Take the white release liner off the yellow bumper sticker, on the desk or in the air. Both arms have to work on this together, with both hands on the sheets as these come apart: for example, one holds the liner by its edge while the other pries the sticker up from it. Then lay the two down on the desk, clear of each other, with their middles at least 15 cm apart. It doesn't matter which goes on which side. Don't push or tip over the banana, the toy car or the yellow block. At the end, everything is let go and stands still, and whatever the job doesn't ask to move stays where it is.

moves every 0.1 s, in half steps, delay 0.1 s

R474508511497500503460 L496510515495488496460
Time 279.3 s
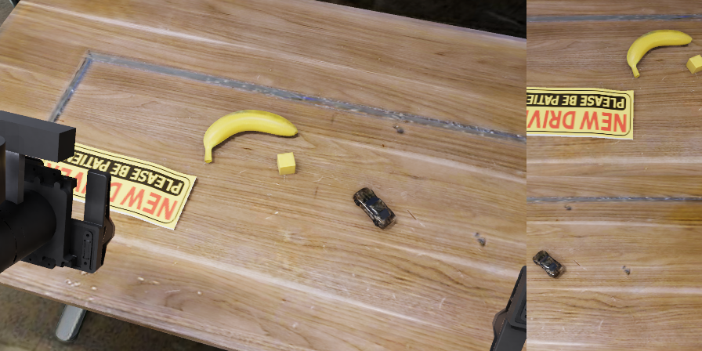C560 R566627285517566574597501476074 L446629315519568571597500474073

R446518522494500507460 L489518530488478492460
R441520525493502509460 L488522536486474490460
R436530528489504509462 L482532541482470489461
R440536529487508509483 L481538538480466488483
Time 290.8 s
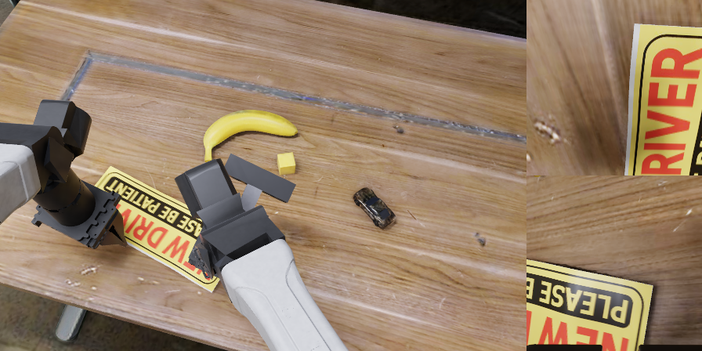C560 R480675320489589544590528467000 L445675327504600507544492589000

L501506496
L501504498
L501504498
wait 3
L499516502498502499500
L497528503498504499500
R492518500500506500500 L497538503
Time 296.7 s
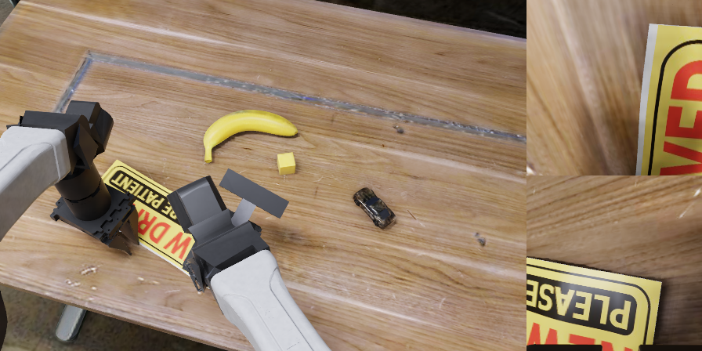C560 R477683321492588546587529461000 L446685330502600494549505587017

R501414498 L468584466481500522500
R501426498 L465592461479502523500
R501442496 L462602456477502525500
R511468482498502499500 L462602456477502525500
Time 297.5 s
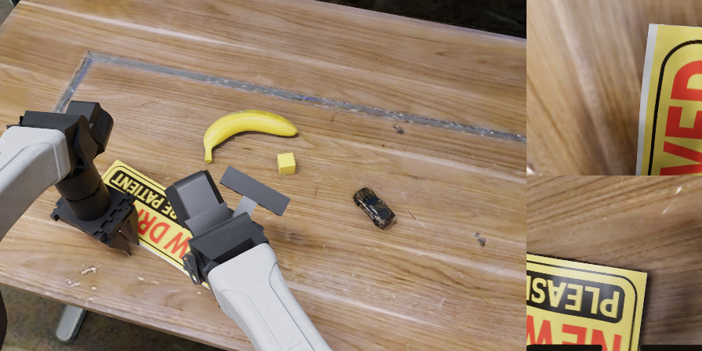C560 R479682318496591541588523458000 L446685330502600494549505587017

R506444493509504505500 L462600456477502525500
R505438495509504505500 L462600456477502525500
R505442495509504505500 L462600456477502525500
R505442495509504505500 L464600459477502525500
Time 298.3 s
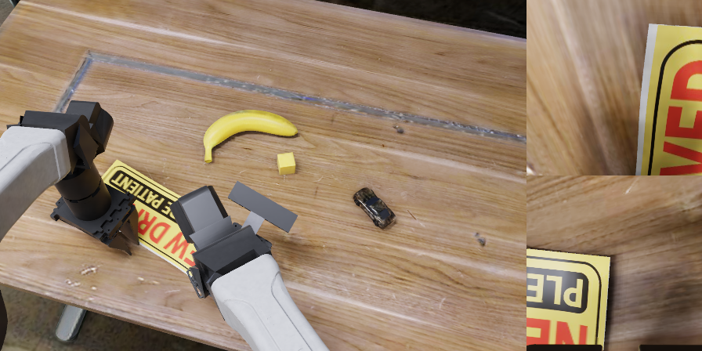C560 R482684314500592539587519454000 L446685330502600493549505587017

R499442502509500505500 L462600456477502525500
R499442502509500505500 L462600456477502525500
R499442502509500505500 L464600457477502525500
R499444502509500505500 L464600457477502525500
R499454502507500504500 L464600457477502525500
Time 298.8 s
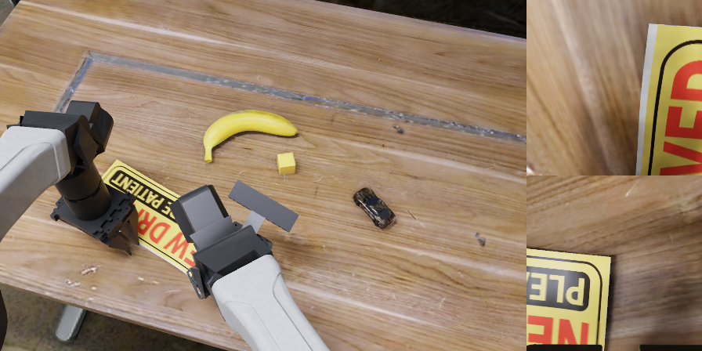C560 R482682314500592540587520454000 L446685330502600493549505587017

R499474502 L462600456477502525500
R501496498 L464600457477502525500
R503512497 L464600459477502525500
R501512496 L464600459477502525500
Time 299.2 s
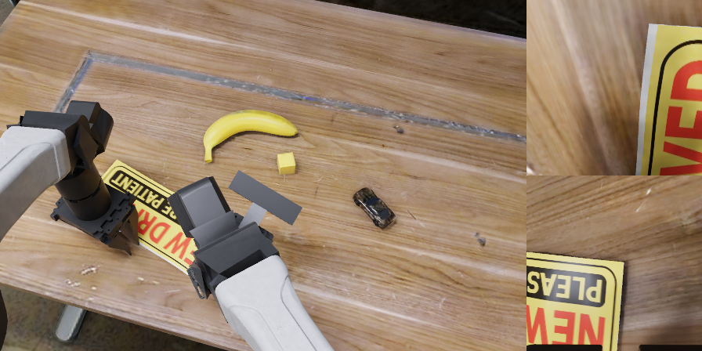C560 R482675315498590544586524455000 L446685330502600493549505587017

R501512498 L462600456477502525500
R501512498 L462600456477502525500
R500510500 L464600457477502525500
R500510500 L464600459477502525500
R500510500 L464600459477502525500
R500510500 L462600456477502525500
R500510500 L464600457477502525500
R500510500 L464600457477502525500
R500508500 L464600459477502525500
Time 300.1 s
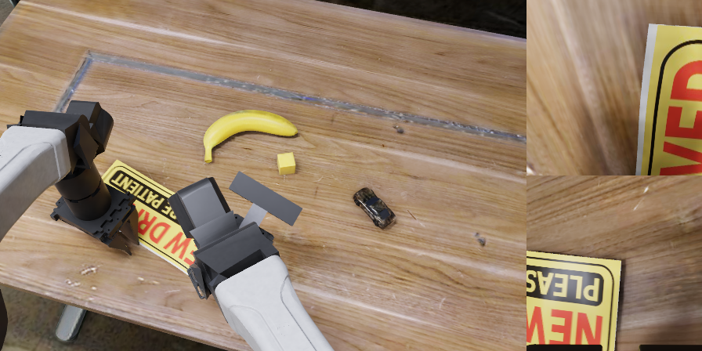C560 R482676315498590543586523455000 L446685330502600493549505587017

R500506500 L462600456477502525500
L462600456477502525500
L464600457477502525500
L464600459477502525500
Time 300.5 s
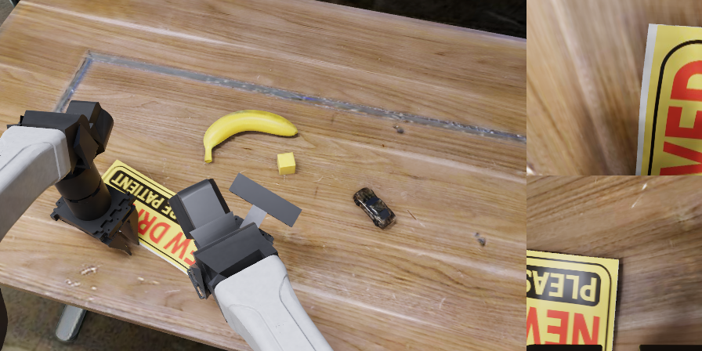C560 R482677315499591542586522455000 L446685330502600493549505587017

R499510502 L464600459477502525500
R499520502 L462600456477502525500
R499532502 L464600457477502525500
R499538502 L464600457477502525500
R496532505 L464600457477502525500
R496524507 L462600456477502525500
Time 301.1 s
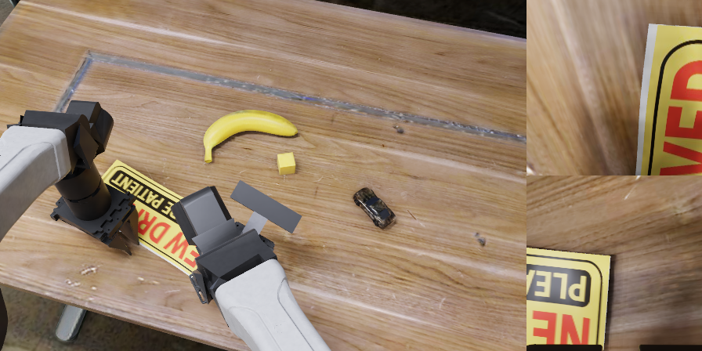C560 R482682313499591541586521454000 L446685330502600493549505587017

R495514511505500504500 L462600456477502525500
R495512509505500504500 L464600459477502525500
R507530491495500496500 L464600459477502525500
R516548473486500492500 L464600457477502525500
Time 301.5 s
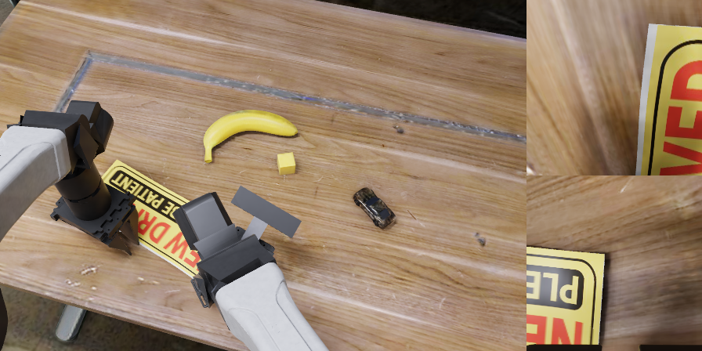C560 R482684314499591541586521454000 L446685330502600493549505587017

R516548473486500492500 L464600457477502525500
R516546473488500492500 L464602457477502525500
R500538485492498498500 L464600457477502525500
R485532496495498503500 L462600456477502525500
R485532496 L462600456477500525500
R472524503500498506500 L464600457477502525500
R464520511503498511500 L464600459477502525500
R456516515505498512500 L464600459477502525500
R458516517505498512500 L462600456477500525500
R453512520508498515500 L464600457477502525500
R448510521508496517500 L464600457477502525500
R445508524510496517500 L464600459477502525500
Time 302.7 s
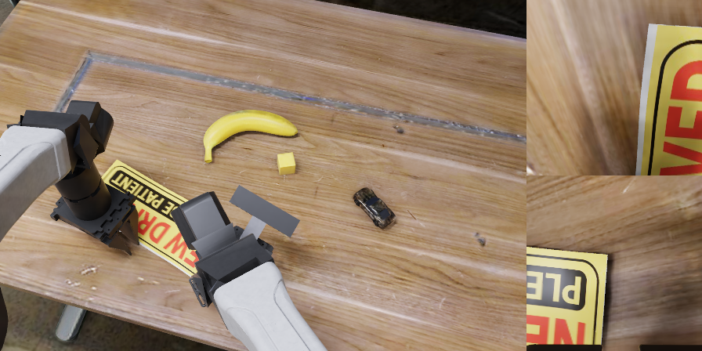C560 R482684314499591541586521454000 L446685330502600493549505587017

R441506527511496520500 L464600457477502525500
R441504527511496520500 L464600457477502525500
R442502528511496520500 L464600457477502525500
R445500526511496520500 L462600456477500525500
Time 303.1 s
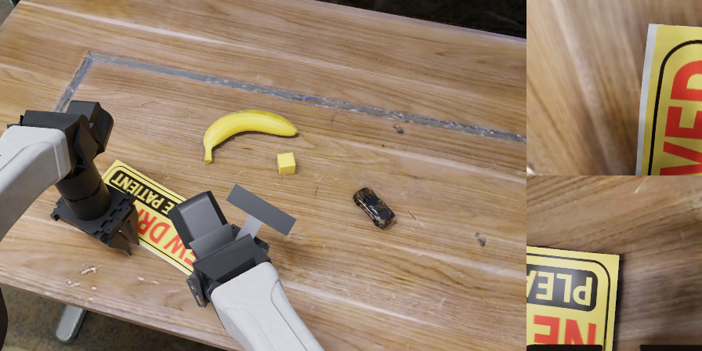C560 R480684315498590543586523455000 L446685330502600493549505587017

R445502526511496520500 L462600456477500525500
R445500526511496520500 L464600457477502525500
R445502526511496520500 L464600459479502523500
R445502526511496520500 L464600459477502525500
R445502526511496520500 L464598459479502523500
R445502526511496520500 L466598459479502523500
R445502526511496520500 L464600459477502525500
R445500526511496520500 L466598459478502525500
R445502526511496520540 L466598459479502523500
R445502526511498520540 L464600457477502525500
R445502526511496520540 L466600459477502523500
R450506521510496517540 L484600448474504520500
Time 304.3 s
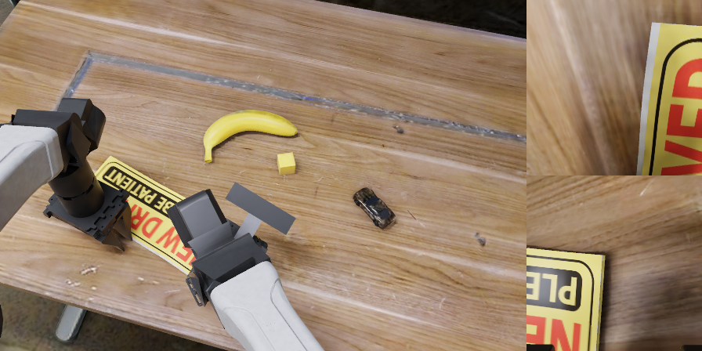C560 R479683316496590544586526455030 L442685332499600497547503588017

R458512515506496514526 L500602434468506518500
R458512515506496514523 L502598434467506516500
R464518509503496511505 L510598428463506513500
R476524506500498508500 L510598428464506511500
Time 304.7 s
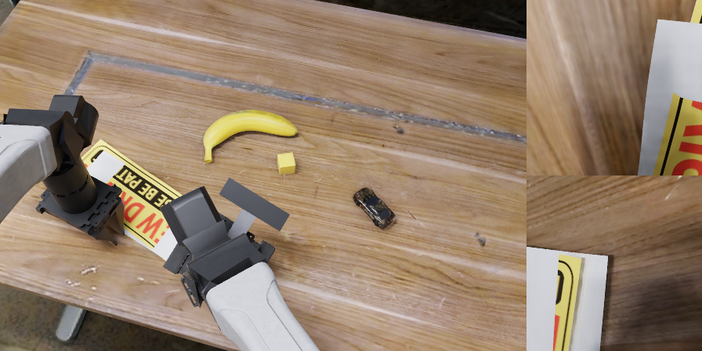C560 R476682318493588547585530457066 L439685334496600499546502589017

R476522506500498508500 L510600426463506513500
R474522505500498508500 L510598428466506511500
R476522506500498508500 L510598428466506511500
R474522505500498508500 L510598428466506511500
R474522505500498508500 L510598428466506511500
R474522505500498508500 L510598428466506511500
R474520505500498508500 L510598428466506511500
R476520506500498508500 L510598428466506511500
R476522506500498508500 L510598428466506511500
R476522506500498508500 L510598428466506511500
R474520505500498508500 L510598428466506511500
R474522505500498508500 L510598428466506511500
R474522505500498508500 L510598428466506511500
R487486503501500504460 L510598428466506511500
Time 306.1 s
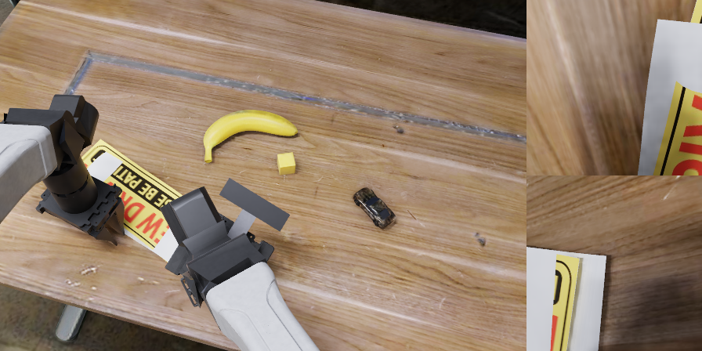C560 R476682317494588547585529457064 L439685334496600499546503589017

R500450500500500500460 L510598428466506511500
R500424500500500500460 L510598428466506511500
R497404503501500502472 L510598428466506511500
R497422503503500503493 L510598428466506511500
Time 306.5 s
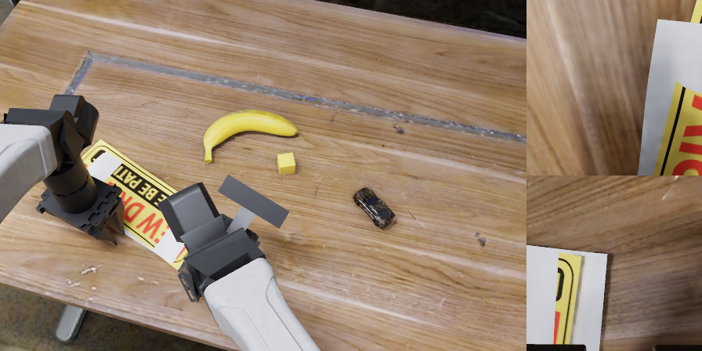C560 R476678317494589546585528456003 L439685334496600499546503589017

R501448496 L510598428466506511500
R505468491 L510598428466506511500
R502472494 L510598428466506511500
R488478513509504505500 L510598428466506511500
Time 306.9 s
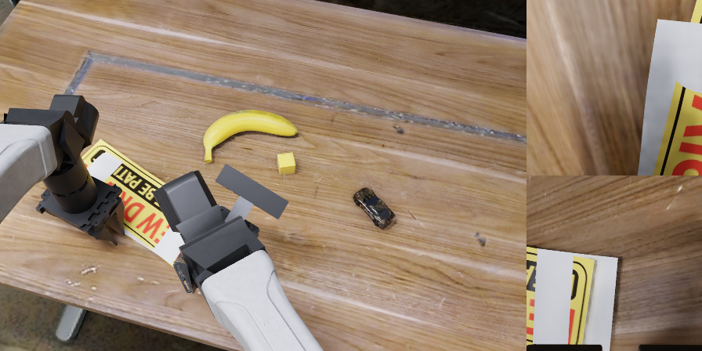C560 R476675317494589545586528456000 L439685334496600499546503589017

R475486530517508507500 L510598428466506511500
R475486530517508505500 L510598428466506511500
R470496539521508506500 L510598428466506511500
R470504541519510505500 L510598428466506511500
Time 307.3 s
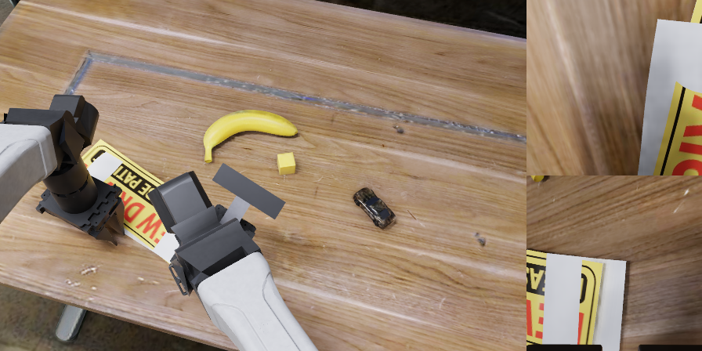C560 R474674319494587549584530456000 L439685334496600499546503589017

R473508544519510505500 L510598428466506511500
R480504536515510504500 L510598428466506511500
R482494534517508507500 L510598428466506511500
R480484536517508507500 L510598428466506511500
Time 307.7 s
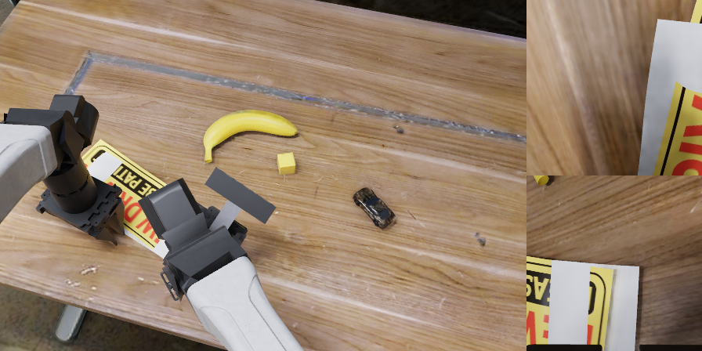C560 R471678322496585553583532455000 L439685334496600499546503589017

R480484536519508507500 L510598428466506511500
R481492532515506506500 L510598428466506511500
R479494530515506506500 L510598428466506511500
R482494528513506504500 L510598428466506511500
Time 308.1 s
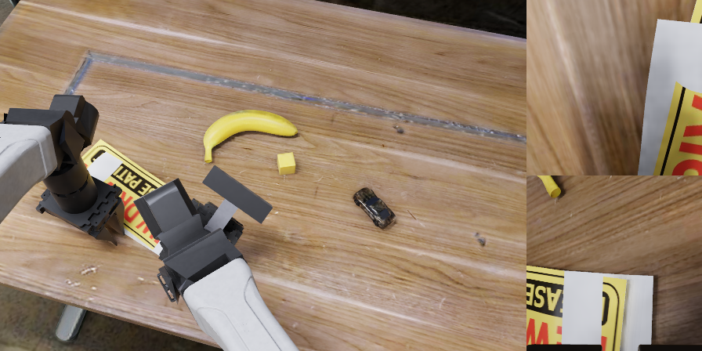C560 R470679325496582557581536454000 L439685334496600499546503589017

R482492526513506504500 L510598428466506511500
R485488523511504505500 L510598428466506511500
R488482521509504505500 L510598428466506511500
R490480520509502505500 L510598428466506511500
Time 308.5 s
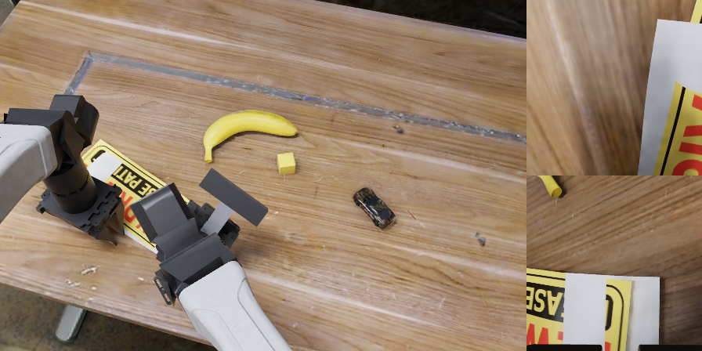C560 R469681326497581559581537454000 L439685334496600499546503589017

R491480518509502505500 L510598428466506511500
R493482517507502504500 L510598428466506511500
R494482515507502504500 L510598428466506511500
R494484513505502504500 L510598428466506511500
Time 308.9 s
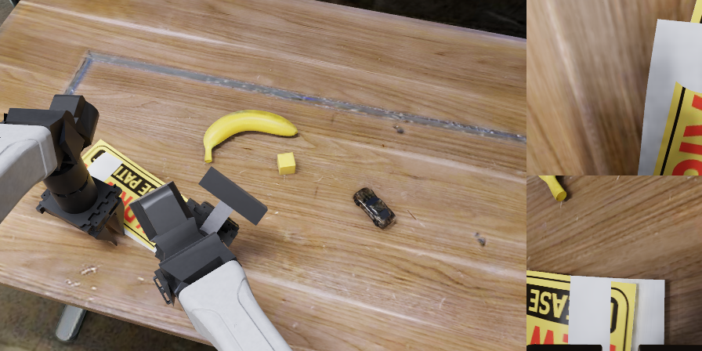C560 R468680327496580560580538454000 L439685334496600499546503589017

R495486511 L510598428466506511500
R496492507 L510598428466506511500
L510598428466506511500
R502504499 L510598428466506511500
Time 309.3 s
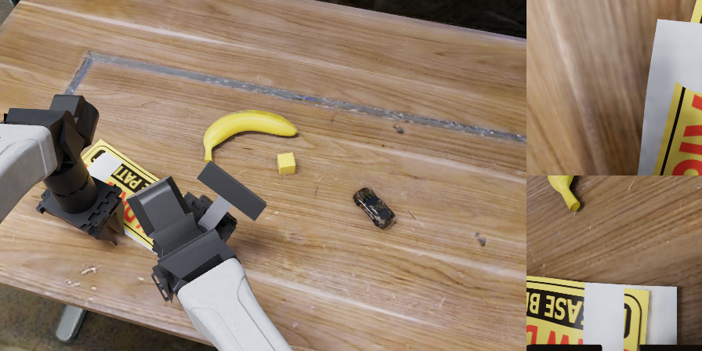C560 R467677329495578562579541455000 L439685334496600499546503589017

R503506497 L510598428466506511500
R503504497 L510598428466506511500
R503504497 L510598428466506511500
R503504497 L510598428466506511500
R503504497 L510598428466506511500
R503504497 L510598428466506511500
R503504497 L510598428466506511500
R503504497 L510598428466506511500
R501504496 L510598428466506511500
R503504497 L510598428466506511500
R501504496 L510598428466506511500
R503504497 L510598428466506511500
R503504497 L510598428466506511500
R501504496 L510598428466506511500
R501514498 L510598428466506511500
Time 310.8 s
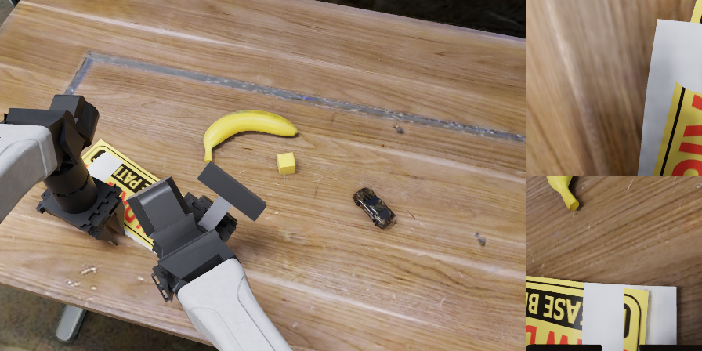C560 R467678329495578562579541454000 L439685334496600499546503589017

R501524498 L510598428466506511500
R499528498 L510598428466506511500
R497524503 L510598428466506511500
R493516509 L510598428466506511500
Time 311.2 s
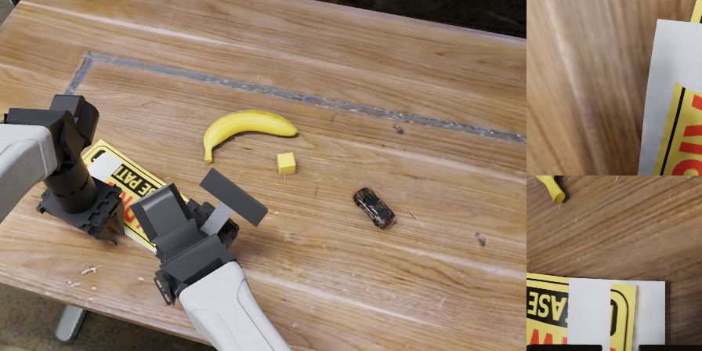C560 R468681327497580560580539454000 L439685334496600499546503589017

R491510510505500504500 L508598427466506511500
R493510510505500504500 L510598428466506511500
R493514509 L510598428466506511500
R505538489495500496500 L510598428466506511500
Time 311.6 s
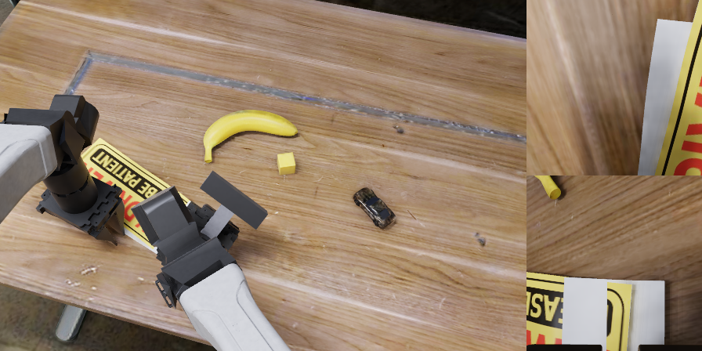C560 R468683328496579561579540454000 L439685334496600499546503589017

R516562471484498489500 L510598428466506511500
R524578457476498483500 L510598428466506511500
R524578457478498483500 L510598428466506511500
R524576457478498483500 L510598428466506511500
R512574466477498485500 L510598428466506511500
R497572474479498486500 L510598428466506511500
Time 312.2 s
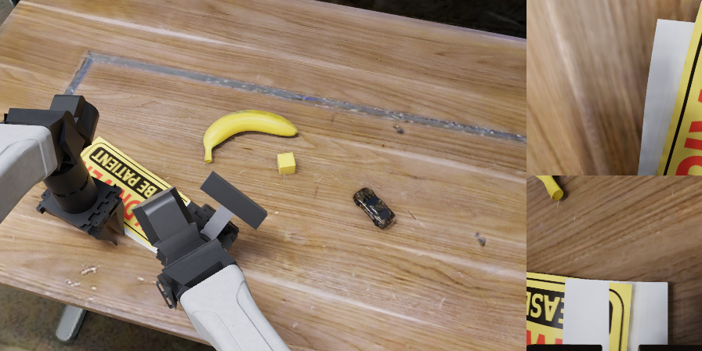C560 R468683328496579562579540454000 L439685334496600499546503589017

R499572475479498486500 L510598428466506511500
R489572478482496489500 L510598428466506511500
R488572476482496491500 L508598427466506511500
R483572481481496493500 L510598428466506511500
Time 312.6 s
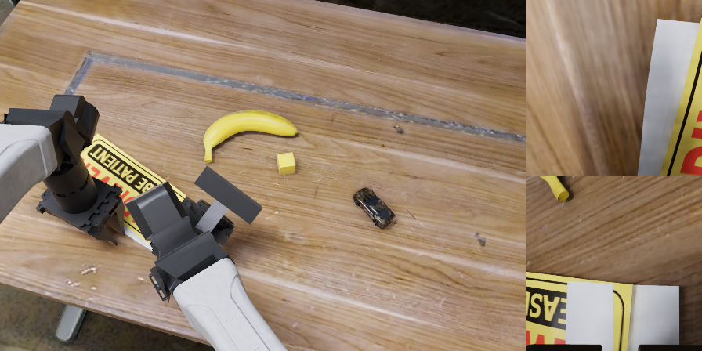C560 R466683330497579561580539454000 L439685334496600499546503589017

R486572475481496493500 L510598428466506511500
R487572471481496493500 L510598428466506511500
R488572468481496493500 L510598428466506511500
R485570471481496493500 L508598427466506511500
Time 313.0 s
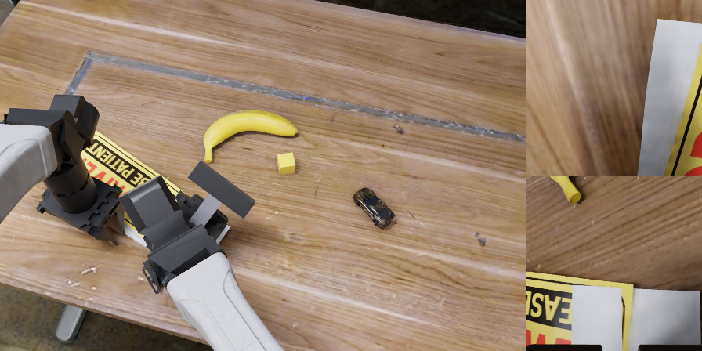C560 R464683332497579562580539454000 L439685334496600499546503589017

R481570472481496493500 L510598428466506511500
R481570472483494493500 L510598428466506511500
R486572469481494493500 L510598428466506511500
R491572464481494493500 L510598428466506511500
